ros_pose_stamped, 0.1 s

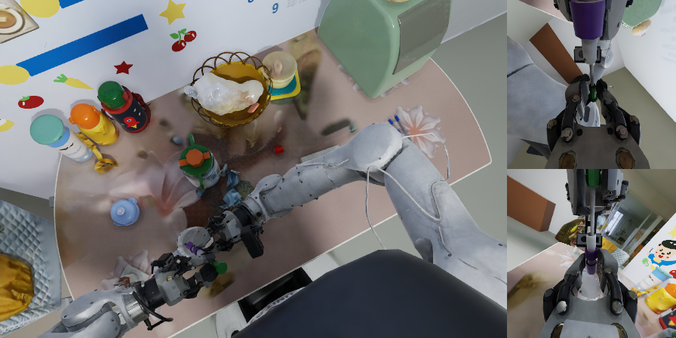R 285 87 158, -8 96 28, 87 -8 49, 20. L 239 66 242, -10 -98 -16, 88 -16 45, 12. Camera 213 -20 914, 22 -14 -97, -54 -84 0
right_pose: {position: {x: 0.2853, y: 0.0874, z: 0.1585}, orientation: {x: -0.274, y: -0.532, z: -0.680, w: 0.423}}
right_gripper: {position: 0.0203}
left_pose: {position: {x: 0.2390, y: 0.0663, z: 0.2419}, orientation: {x: 0.669, y: 0.363, z: -0.363, w: 0.537}}
left_gripper: {position: 0.0118}

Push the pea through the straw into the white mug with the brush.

right_pose: {position: {x: 0.2854, y: 0.0873, z: 0.1584}, orientation: {x: -0.274, y: -0.532, z: -0.680, w: 0.423}}
right_gripper: {position: 0.0000}
left_pose: {position: {x: 0.2411, y: 0.0680, z: 0.2358}, orientation: {x: 0.669, y: 0.365, z: -0.363, w: 0.536}}
left_gripper: {position: 0.0000}
